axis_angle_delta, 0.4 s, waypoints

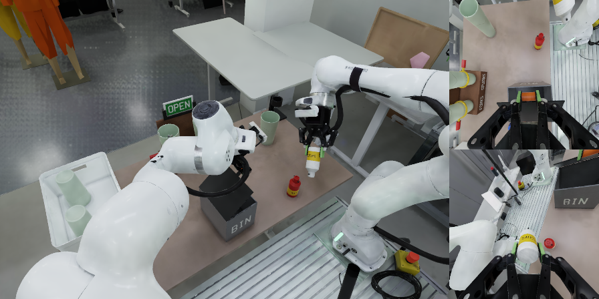R 222 -316 248, -53 47 -71, 85 33 -41, 47. L 300 -44 251, 2 -38 -93, -100 -6 0, 31. Camera -182 337 982, 59 -38 -72, -54 -84 1

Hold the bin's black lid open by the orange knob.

right position: 0.0 0.0 0.0; gripper: 0.6
left position: -0.3 4.6 4.1; rotation: -1.00 -0.05 -0.01 21.1; gripper: 0.0
